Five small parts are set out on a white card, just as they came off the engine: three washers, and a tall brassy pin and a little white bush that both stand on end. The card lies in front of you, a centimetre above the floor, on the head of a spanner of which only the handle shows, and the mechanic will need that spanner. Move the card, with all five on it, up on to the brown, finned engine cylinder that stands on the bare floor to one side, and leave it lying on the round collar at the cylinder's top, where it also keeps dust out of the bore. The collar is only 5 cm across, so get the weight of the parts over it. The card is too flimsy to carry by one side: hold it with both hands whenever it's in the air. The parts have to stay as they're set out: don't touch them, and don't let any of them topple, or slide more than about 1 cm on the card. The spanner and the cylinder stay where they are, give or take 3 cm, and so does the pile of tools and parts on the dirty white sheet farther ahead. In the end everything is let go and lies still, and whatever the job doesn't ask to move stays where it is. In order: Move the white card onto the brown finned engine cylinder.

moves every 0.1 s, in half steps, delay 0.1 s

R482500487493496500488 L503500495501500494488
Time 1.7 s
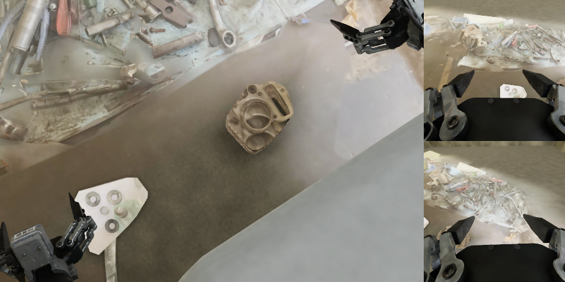C581 R553741345440558555567499574102e647648245 L438744266467561572591500541102e494664133

R464500474484492500488 L506500490502500485488
R445496463479488499479 L503500483502498480479
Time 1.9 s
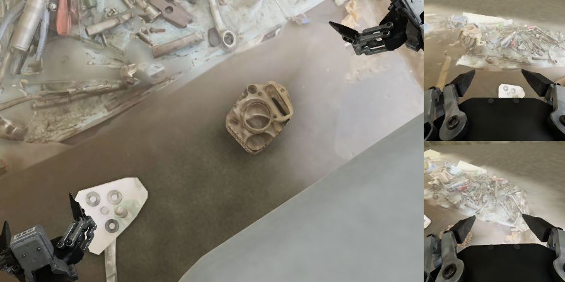C581 R550742342439561550565503576093e648648247 L439745265471562573591494541092e494663133

R437496457478488498485 L504498481502498478485
R446496465483490501490 L503500483501500482491e479486488
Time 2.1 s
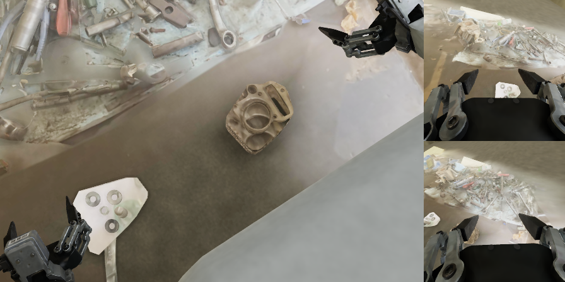C581 R546742339438565544563507577085e648648250 L440745264474563573590488542083e493662132

R446496465485490502484 L500500484502500485485e478486487
R445502460481490500487 L506504483503500483487
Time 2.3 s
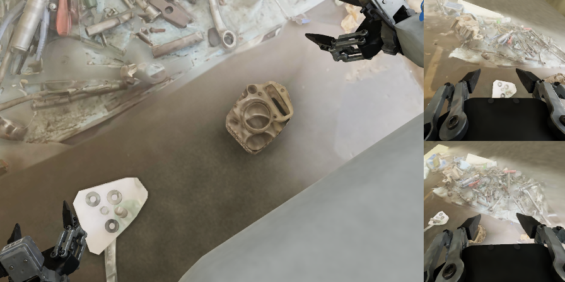C581 R540742334437568537560513579075e648649253 L440744262479564574589480542074e491660130

R437498457481488500490 L505508480501498482491
R437500457481488500485 L503510479500498481486
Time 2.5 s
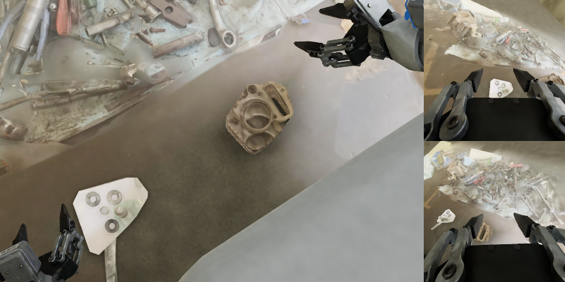C581 R534743330436571529557519580067e647651257 L441745261483564575587474542066e490659130

R437504457481488500487 L505510480501498482487
R437506457481490500491e488522558 L504512477501498482491
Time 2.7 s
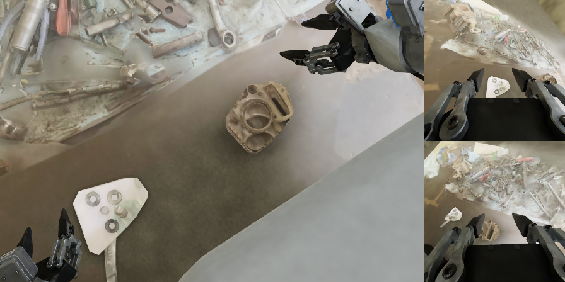C581 R528744325435573521554525580056e646654261 L442745259487564576585467542056e490659129

R459502475490494501500e498504555 L503510483500500488500
R462506475491492499487 L500512484499500490487
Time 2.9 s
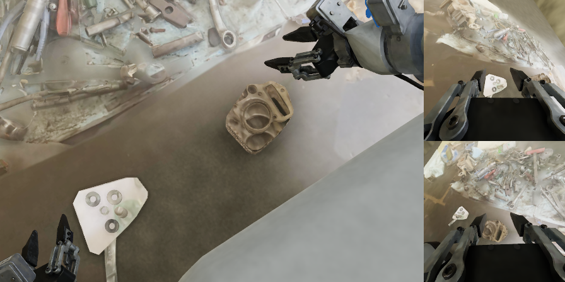C581 R523744322434573517552529580054e645656266 L443746258491565576583463542054e490658129

R451514461484490500487 L506516483500500484487
R439516458481490500490e473532556 L505520480501498482491
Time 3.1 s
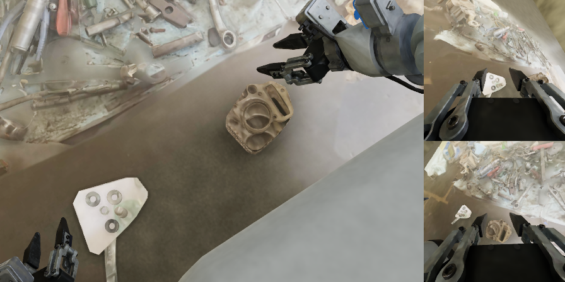C581 R519745318434575510549533580045e644658270 L444747257495564576581458541043e489658129

R460512474487494499500e486510559 L500514484500498488500
R466516475489492498487 L502518485500500488488
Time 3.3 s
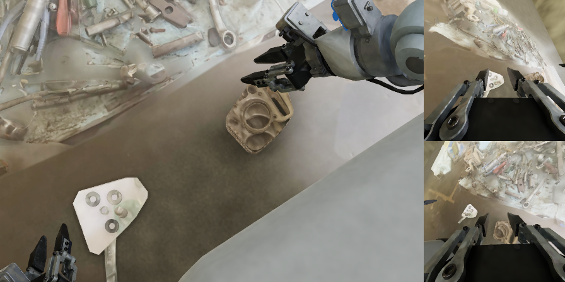C581 R514746315434575504548538580042e642661275 L444749255497564576578454542041e488658129

R456524464485492498487 L504522486502500485488
R441526458479490499491e459542545 L502528480501498482491
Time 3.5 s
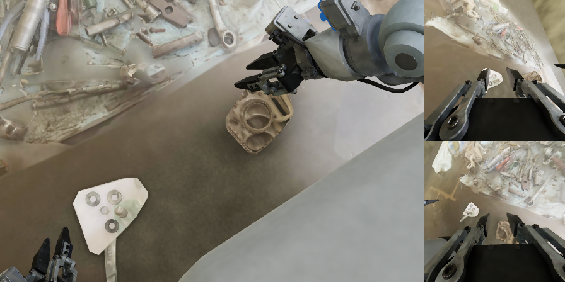C581 R510749311435576498546541579032e639664278 L445750254501564577575449541032e487658129

R459516475487494502500e475516553 L499520486500498488500e479498497
R468524483489494498487 L499524486500498488487e473500498
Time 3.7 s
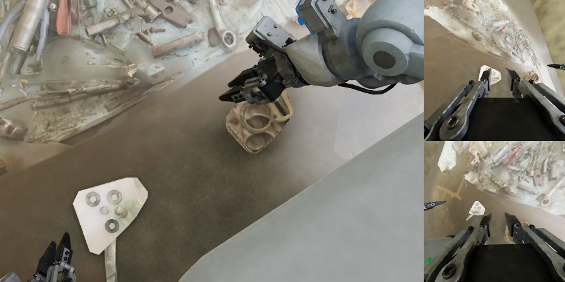C581 R505750308434575493543546578030e635667282 L445752252503563577572445542029e486658129

R460536466483492497487 L508530486502500485488
R444536462481490500490e449538546 L509538482501500482491
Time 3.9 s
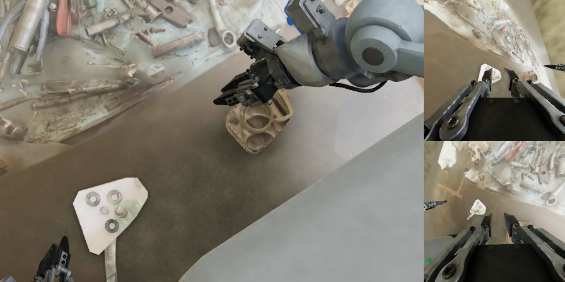C581 R501753305435575486542550576020e632670285 L446755251507562578569441541019e483659129

R467524478488494500500e471508552 L503526488500500488500
R473530484489492498500 L502528489501500487500
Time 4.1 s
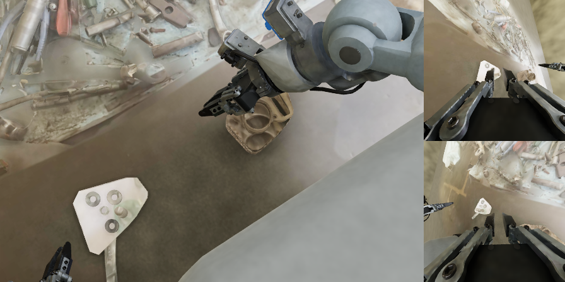C581 R497755302435574481540554574018e628672288 L447757250509561578567438541017e482660129

R464540471483490497500 L508534491504498481500
R451544466480490498500e440524557 L506546483501498479500
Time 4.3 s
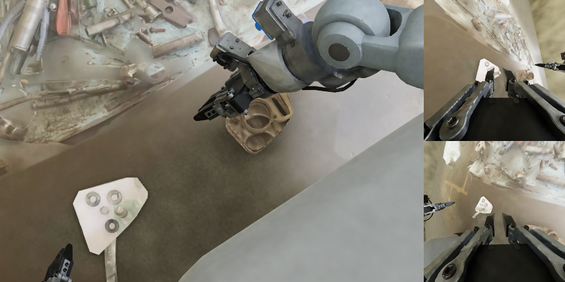C581 R493759298436572474537559572017e623674294 L447760249513559580562432540017e480661130

R473530484489494498500 L504530489500500488500e472506504
R474532485489494498500 L501532491500500488500e466506505
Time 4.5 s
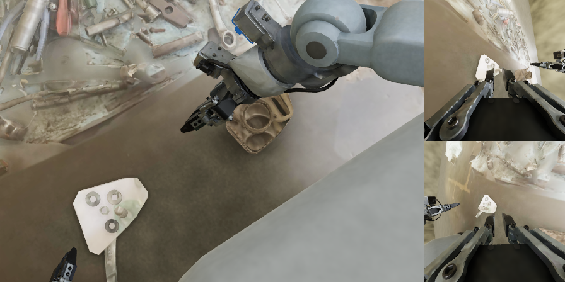C581 R489762296437572469536562570017e619676298 L448763248516558580558429540017e478663131

R465544472482492499500e442518542 L507540488501500482500
R460548469479490499500e432518548 L507548485500498481500
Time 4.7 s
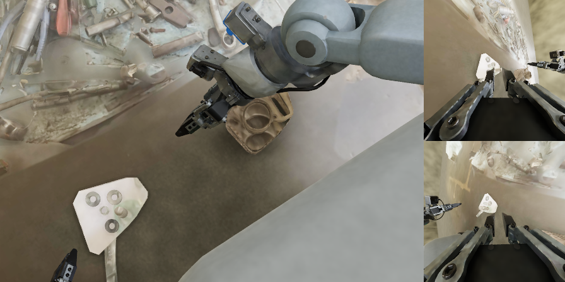C581 R485766293438569462534567567017e614678301 L448766247520556580554425539017e475664132

R467554478480488498500 L505550484501498479500
R465556477477488496500 L505550487503498476500
